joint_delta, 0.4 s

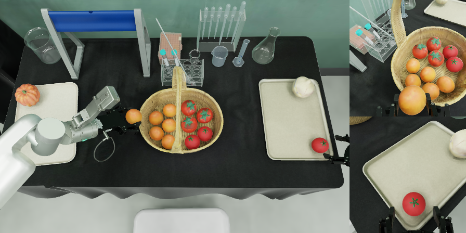R joints 23 92 -61 -72 60 -15 54, 358 -482 68, 44 55 -71, 78 -62 0, 69. L joints -24 65 39 -114 -44 33 -25, 421 150 135, 45 -63 -64, -82 -58 0, 48. Camera 153 -1 857, 35 3 -93, 3 -100 -2

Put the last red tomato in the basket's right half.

R499431498534467500475461 L292403627574674601278458
